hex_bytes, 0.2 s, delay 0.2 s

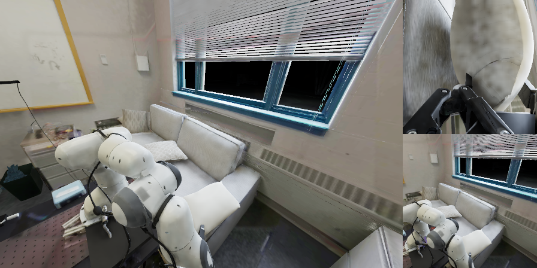R 31 828 416, 15 16 98, 27 -96 11, 56. Camera 996, 2 44 90, 100 -4 0

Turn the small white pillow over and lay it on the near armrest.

802805806800800800CF9
